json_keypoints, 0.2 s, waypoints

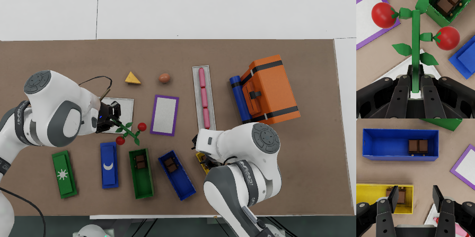R 405 -80 135, -17 34 -92, 87 49 2, 58. L 529 233 120, -18 -23 -96, -78 62 0, 11. Camera 450 -11 870, 12 1 -99, -1 -100 -1
{"right": {"points": [426.2, -121.3, 245.8, 371.7, -99.1, 134.3, 439.3, -60.9, 135.8]}, "left": {"points": [550.5, 259.8, 234.8, 517.0, 242.4, 119.8, 541.6, 223.0, 119.8]}}

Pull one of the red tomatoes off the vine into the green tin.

{"right": {"points": [451.1, -91.5, 260.3, 393.9, -71.2, 149.6, 461.5, -32.1, 149.4]}, "left": {"points": [537.6, 235.3, 245.1, 508.4, 221.9, 129.1, 522.2, 207.4, 129.0]}}
